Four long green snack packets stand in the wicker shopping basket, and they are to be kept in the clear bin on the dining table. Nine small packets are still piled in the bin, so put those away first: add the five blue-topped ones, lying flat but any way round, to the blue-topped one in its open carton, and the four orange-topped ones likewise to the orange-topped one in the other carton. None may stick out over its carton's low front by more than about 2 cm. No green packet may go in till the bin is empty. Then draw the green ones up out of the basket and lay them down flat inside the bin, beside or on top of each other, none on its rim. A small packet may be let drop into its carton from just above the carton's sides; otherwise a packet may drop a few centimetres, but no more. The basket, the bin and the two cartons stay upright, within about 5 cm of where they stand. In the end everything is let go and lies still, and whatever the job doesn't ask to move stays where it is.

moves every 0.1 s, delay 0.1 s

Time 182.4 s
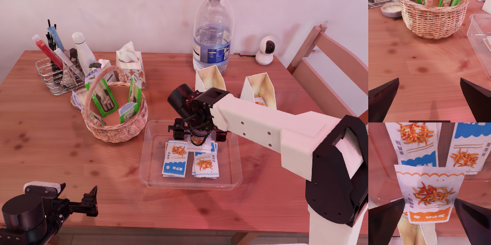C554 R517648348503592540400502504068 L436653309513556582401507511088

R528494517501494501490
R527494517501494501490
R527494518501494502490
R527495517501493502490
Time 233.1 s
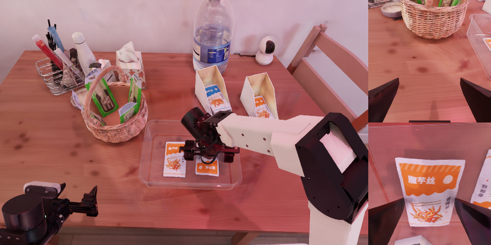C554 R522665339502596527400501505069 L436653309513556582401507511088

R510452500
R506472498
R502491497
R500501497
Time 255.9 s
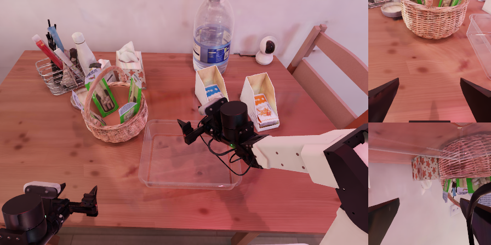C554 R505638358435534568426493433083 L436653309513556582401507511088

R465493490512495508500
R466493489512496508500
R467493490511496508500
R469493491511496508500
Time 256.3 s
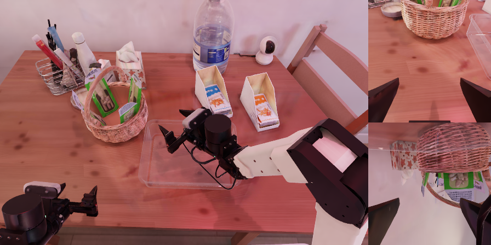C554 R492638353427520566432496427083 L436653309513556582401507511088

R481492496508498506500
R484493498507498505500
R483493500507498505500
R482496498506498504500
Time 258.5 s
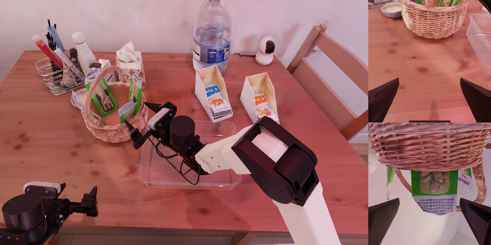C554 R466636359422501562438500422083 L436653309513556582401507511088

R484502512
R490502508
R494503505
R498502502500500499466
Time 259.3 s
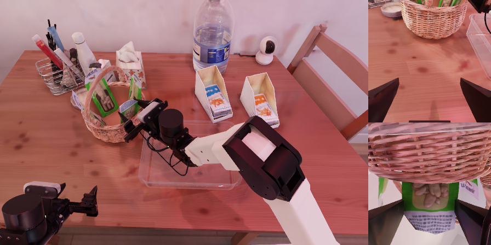C554 R460636363422502562438501422064 L436653309513556582401507511088

R500488501500500500488
R501473501
R501459501
R500447501
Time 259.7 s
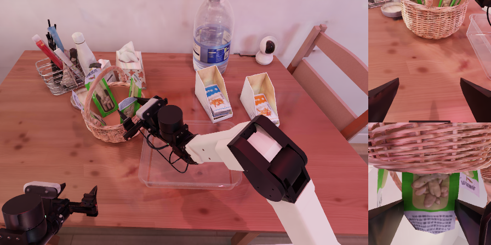C554 R460631363422504562438500422064 L436653309513556582401507511088

R500445501
R501448500
R501451500
R501472500
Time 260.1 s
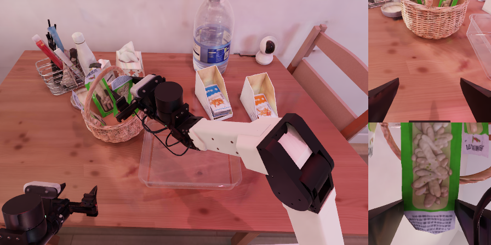C554 R460611364422502562438501422064 L436653309513556582401507511088

R500490500
hold
hold
R500497501
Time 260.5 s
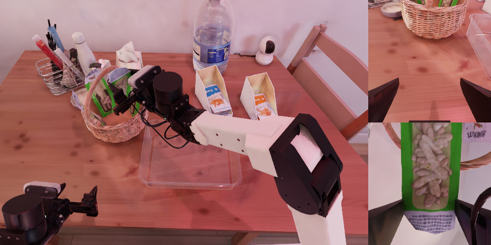C554 R460607364422503562438500422064 L436653309513556582401507511088

R500497500
R500497500
R500497500
R500498500
R500498500
R500497500
R500497500
R500498500
R500498500
R500497500
R500497500
R500497500
R500498500
R500498500
R500498500
R500498500
R500497500
R500498500
R500498500
R500498500
R510494493498497493490
R521490486495495486490
R529497484493493481490
R531511484492493479490
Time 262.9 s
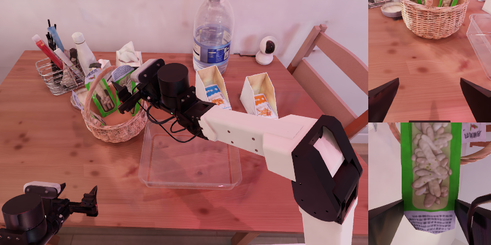C554 R465602361420512559441504420064 L436653309513556582401507511088

R528529483491492478490
R524533481491492478490
R521533481492492479490
R519532480492492480490
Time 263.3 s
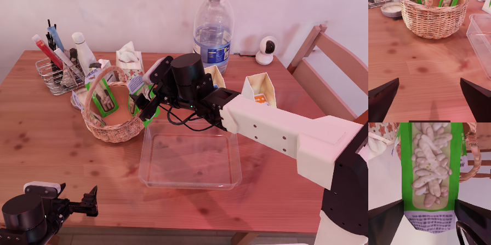C554 R475610355423539550450510414064 L436653309513556582401507511088

R518530480492492480490
R517529480493492480490
R517529480493492480490
R516531480492493480490
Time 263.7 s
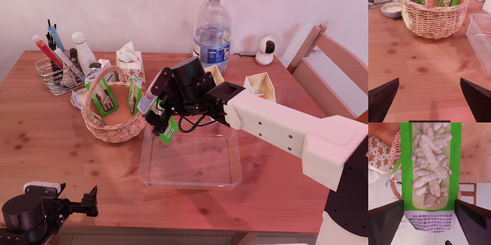C554 R482621348431562538461513409064 L436653309513556582401507511088

R516533480492493480490
R516533479492493479490
R516532479492493479490
R516532479492493480490
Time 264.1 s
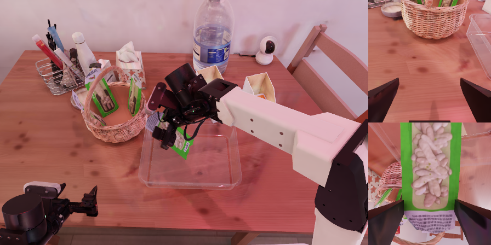C554 R487633341447581526473512405064 L436653309513556582401507511088

R517533480492493480490
R517532481492493479490
R516532481492493479490
R516532481492493479490
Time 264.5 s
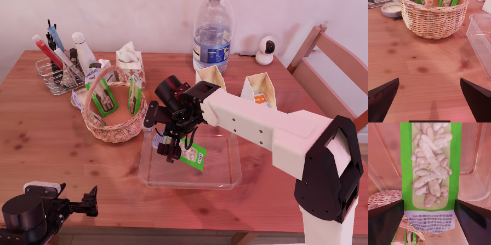C554 R492645335468594514484509402064 L436653309513556582401507511088

R515533482492493480490
R515533483492493480490
R512529487492494482490
R510523490493495484490
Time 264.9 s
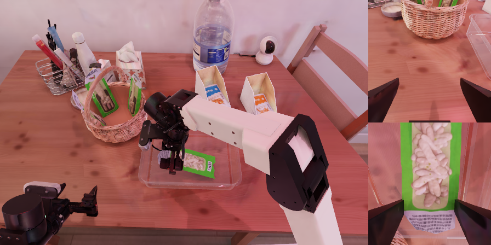C554 R495658330490599503494503400064 L436653309513556582401507511088

R508519493496497491490
R506517494497499496490
R503513497498500498506
R502510498
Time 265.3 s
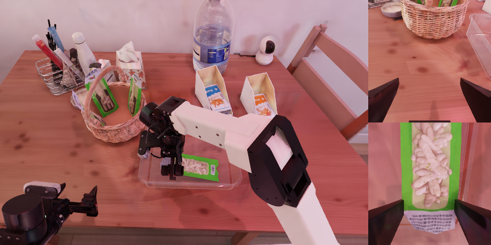C554 R497664328500600499498499400064 L436653309513556582401507511088

R503506497499500499514
R503504497499500499514
R503502497499500499509
R502501497
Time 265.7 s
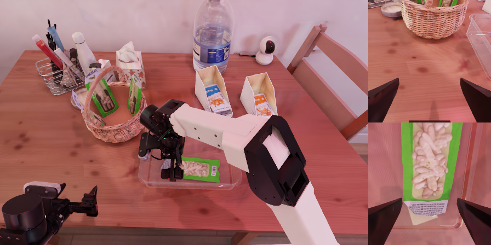C554 R497667329500600500498500400076 L436653309513556582401507511088

R502491496
R503482496
R509465496
R514452496
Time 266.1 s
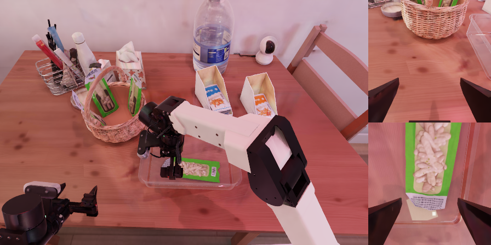C554 R497662329500600500498500400077 L436653309513556582401507511088

R513466496498500498500
R510488494497500498500
R506502494497500497500
R505502495497501498500
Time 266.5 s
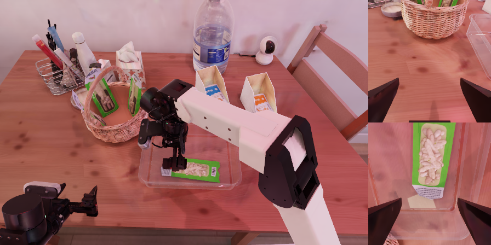C554 R499651329499600501498501400077 L436653309513556582401507511088

R504501496497501499500
R504501496
R503501496
R503501495
R503501495
R502501495
R502501496
R502500496
R502500496
R503501495
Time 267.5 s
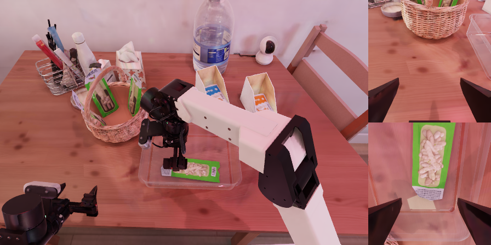C554 R499651329500600500498500400077 L436653309513556582401507511088

R503501495
R503501495
R503501495
R503501495
R503501495
R503501495
R503501496
R502501498
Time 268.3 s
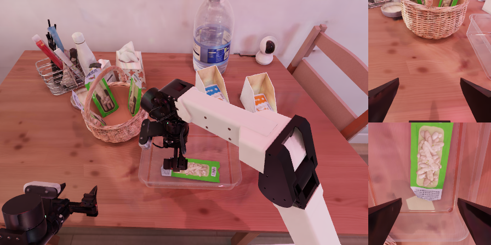C554 R500651328500600499498499400077 L436653309513556582401507511088

hold
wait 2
R496497506502504506495
R492495513505508513495
R488491520507511518492
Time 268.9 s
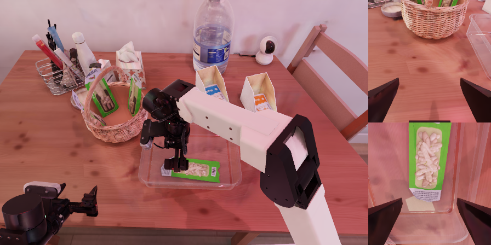C554 R500652329497600499495499400074 L436653309513556582401507511088

R485490522508511520494
R485491521508511520492
R484491522508511520495
R484489523508511520492
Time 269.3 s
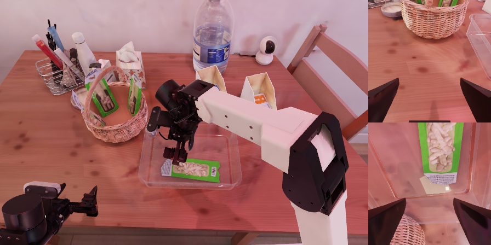C554 R497649335475596509481505402064 L436653309513556582401507511088

R485489523508511520494
R485488522508511520492
R484487523508512521495
R484486523508512521492
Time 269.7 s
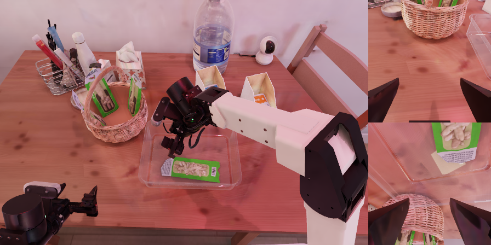C554 R493647343456587522466507406054 L436653309513556582401507511088

R485486524509512521494
R485485523509512521495
R485484524509511521500
R486483524509511521500
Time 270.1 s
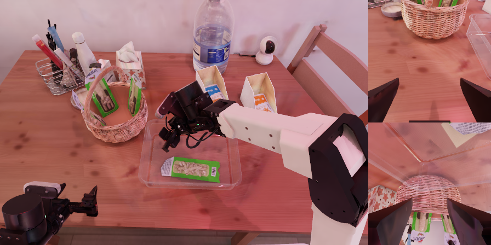C554 R489645350442573537451505413047 L436653309513556582401507511088

R487484524509512521500
R487484524508512521500
R488485524508513520500
R489485524508513520500
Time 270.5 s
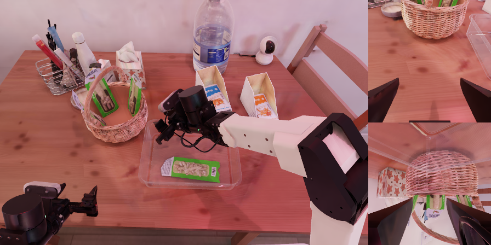C554 R484641357433554551439499420046 L436653309513556582401507511088

R489485523509513520500
R489484522509512521500
R489484522509512521500
R491485520508512519500
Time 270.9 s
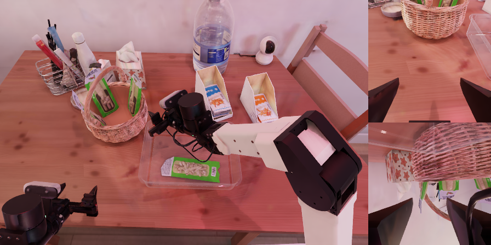C554 R481639365431533564430491429046 L436653309513556582401507511088

R492486517507511517500
R494485515506509515500
R497488510505506510500
R498490508504505508500
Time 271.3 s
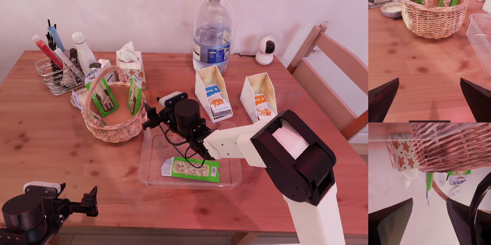C554 R478637370434516574425483437046 L436653309513556582401507511088

R496492508504505508500
R496493508504505508500
R497493508504505508500
R497492508504506509500
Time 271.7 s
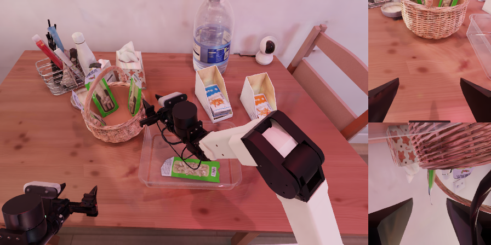C554 R476636373437509577423479439046 L436653309513556582401507511088

R497492507503505507500
R499494504502503505500
R501494502502502503500
R501496501
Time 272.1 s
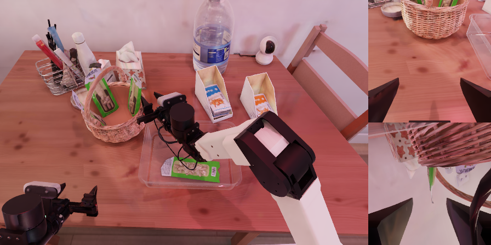C554 R475635374439504579423476442046 L436653309513556582401507511088

R501497501
R501497501
R501497501
R501498501
R501498501
R501498501
R501497501
R501497501
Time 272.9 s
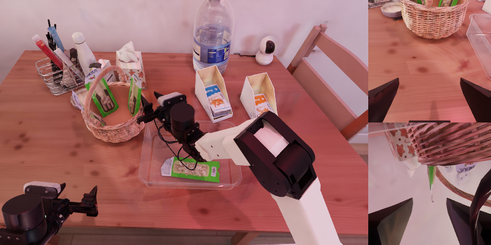C554 R476634375439503579423475442046 L436653309513556582401507511088

R500498501
hold
R500498500
R500497500
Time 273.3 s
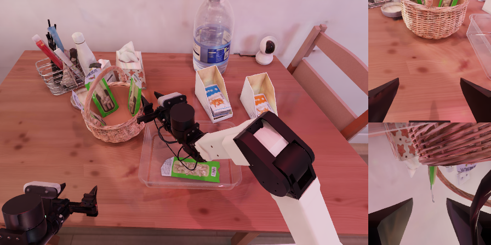C554 R476634375440503580422475442046 L436653309513556582401507511088

R500497501
R500497501
R500497500
R500498501
R500498501
R500497500
R501497500
R500497501
R500497501
R500497500
R491497512
R483497523
R481500527499501500492
R483502526499502499492
R486502521499501500488
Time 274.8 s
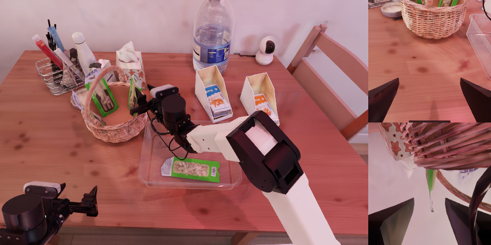C554 R469633383440501580422475442041 L436653309513556582401507511088

R489502517499501500491
R494502512
R497501508
R499501504500501500470
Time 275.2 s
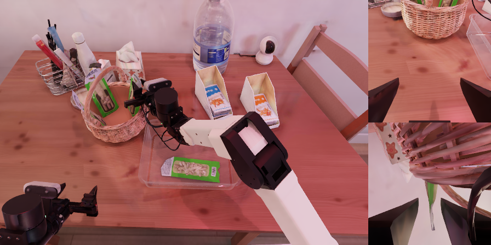C554 R465633388440502580422475443030 L436653309513556582401507511088

R500501502500501500470
R501500501500501500484
R503501503
R503502503
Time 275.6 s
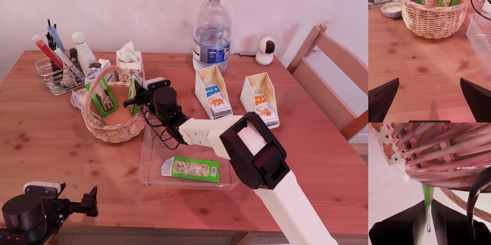C554 R464633388440502580423474442004 L436653309513556582401507511088

R503501503
R503495502
R503489502
R504475502
R504460501
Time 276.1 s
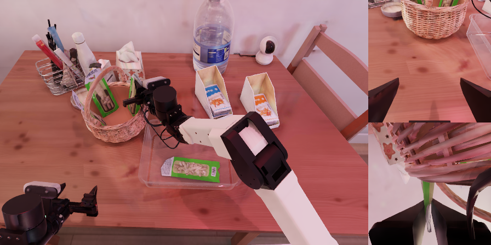C554 R464632388440504580422474442004 L436653309513556582401507511088

R505445500
R506440499
R506444497
R506448497
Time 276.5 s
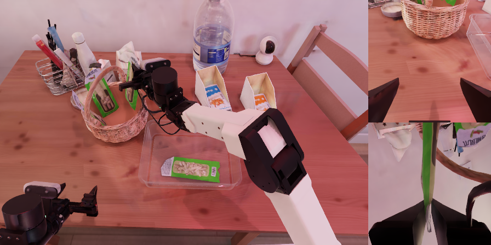C554 R465613388440502580422474443004 L436653309513556582401507511088

R504469498
R503487500
R502499501
R501498501
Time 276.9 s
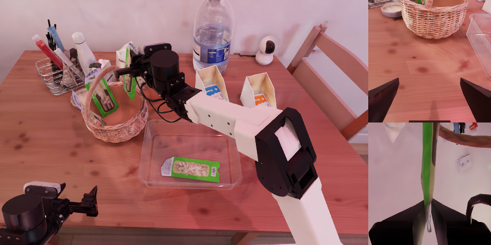C554 R466603387440503580422474443004 L436653309513556582401507511088

R501497501
R501497501
R502497501
R502497502
R501497501
R501496501
R501496501
R501496501
R501496501
R501496501
R501496501
R501496501
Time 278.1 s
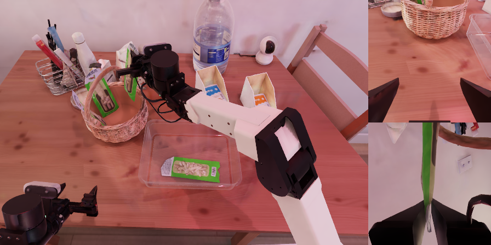C554 R467604387441503580422475443004 L436653309513556582401507511088

R500497500
hold
hold
hold
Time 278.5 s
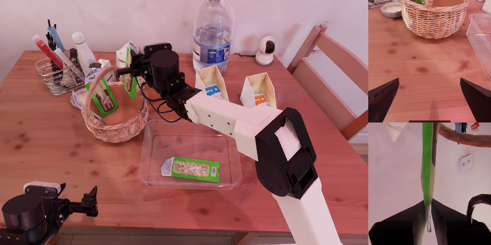C554 R467603387441502581422475443004 L436653309513556582401507511088

R509494492500498492497
R517489484499495484497
R521490477498494479497
R520497474497493478497
R515514471496493477497
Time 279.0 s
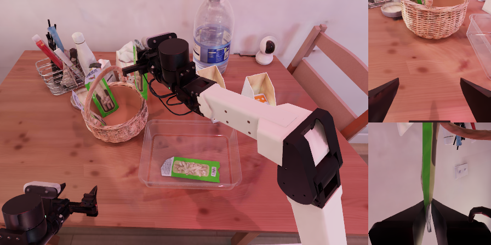C554 R473597381439513578421489440004 L436653309513556582401507511088

R513521470496493477497
R509526471496493477497
R504528471496493477497
R504531474496493477497
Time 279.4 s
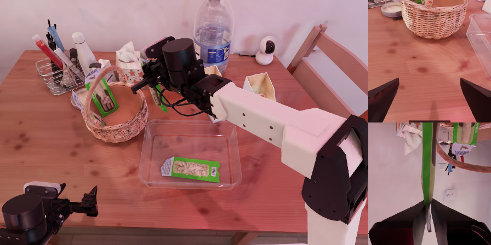C554 R477603371439534572426507434004 L436653309513556582401507511088

R506533476497493477497
R509533479497494477497
R509533481497494477497
R511533482497494478497
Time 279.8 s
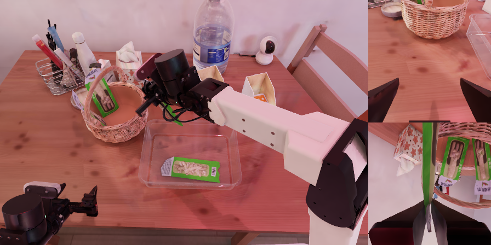C554 R479615362445553565437524427004 L436653309513556582401507511088

R512534484497494478497
R513535486497494477497
R514537487497494477497
R515535488497494477497
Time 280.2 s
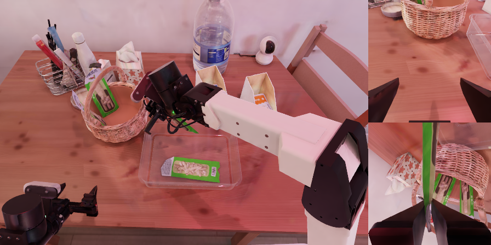C554 R483627357458569559451538421004 L436653309513556582401507511088

R516533489497494478497
R516534490497494478497
R516533490497494478497
R515533491497494477497
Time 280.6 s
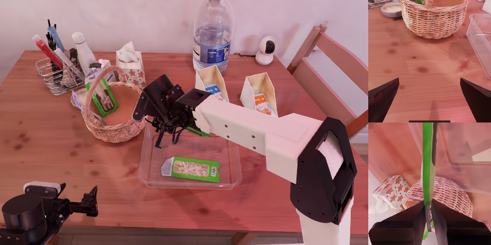C554 R488640353474580554469546417004 L436653309513556582401507511088

R514533491497493477497
R514534491497494478497
R513534491497494478497
R510529494498496483497
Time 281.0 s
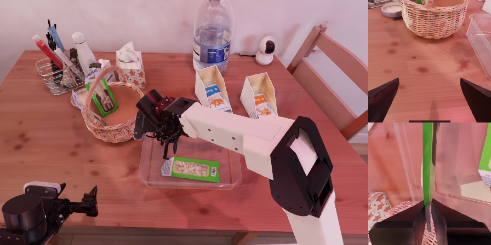C554 R492653351493586550490549413004 L436653309513556582401507511088

R508525495498497489497
R505519497499499494497
R503517498
R502514498
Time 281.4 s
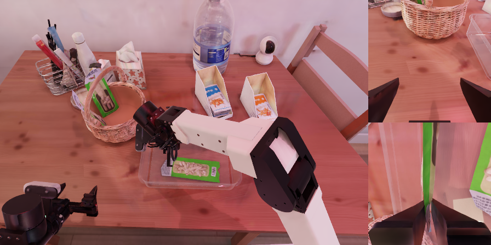C554 R494661350501587549499549413004 L436653309513556582401507511088

R502510498
R502505498499500499521
R503503497499500499521
R503503497499500499514
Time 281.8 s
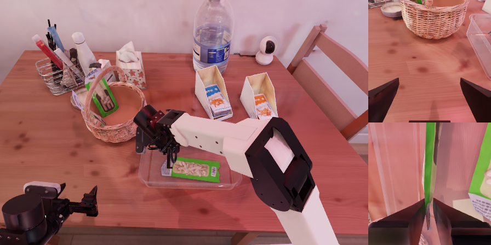C554 R494664350502587549500549413016 L436653309513556582401507511088

R503503497
R502497489
R502491481
R502477477
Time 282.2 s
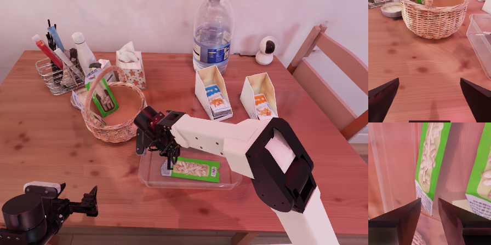C554 R494663348502587549500549413023 L436653309513556582401507511088

R503467478
R505462482
R504461484498502499500
R505477489498502499500
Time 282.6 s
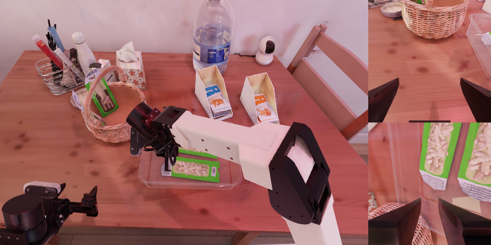C554 R493647342500587550500550413023 L436653309513556582401507511088

R505493493498502498500
R505503496498501498500
R504503496
R504503497
